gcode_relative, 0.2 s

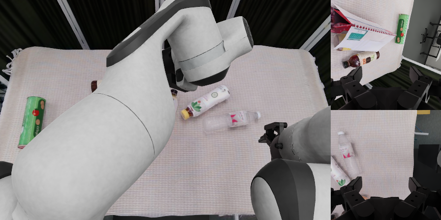R 335 -247 311, 3 0 -100, -100 -1 -3, 85. L 577 90 280, 4 76 -64, -19 64 75, 85. Camera 238 -5 856, 37 2 -93, 6 -100 0

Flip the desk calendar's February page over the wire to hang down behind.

T2 G91 G1 X-0.4 Y0.6 Z1.0
